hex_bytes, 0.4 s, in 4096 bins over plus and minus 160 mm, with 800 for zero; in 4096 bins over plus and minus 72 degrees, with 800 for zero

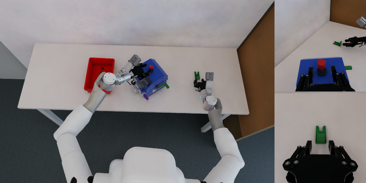R 424 1223 615, 2 53 85, 100 0 -3, 37. L 65 1017 586, 77 38 52, 56 0 -83, 41. Camera 1267, 1 92 40, 100 -1 0

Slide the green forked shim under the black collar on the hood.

8047EC8638068017FF7A081A7F97FE8008008006BF
